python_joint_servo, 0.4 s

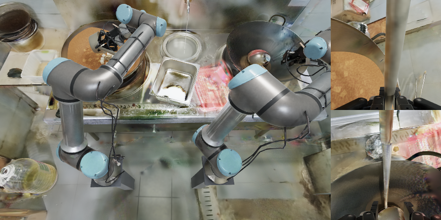R joints 34 -78 82 -99 -74 -44, 510 -687 319, 27 10 -96, 16 98 15, 42. L joints 62 -61 62 -43 -46 -44, 611 347 342, -15 87 -47, 16 49 86, 15. Camera -169 -5 1086, 46 -1 -89, -2 -100 1
right.servo_j([0.602, -1.360, 1.434, -1.722, -1.290, -0.770])
right.gripper.move(0.042)
left.servo_j([1.082, -1.059, 1.079, -0.743, -0.802, -0.772])
left.gripper.move(0.015)

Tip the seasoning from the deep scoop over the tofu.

left.servo_j([1.103, -1.290, 1.225, -1.318, -1.266, -0.938])
left.gripper.move(0.000)
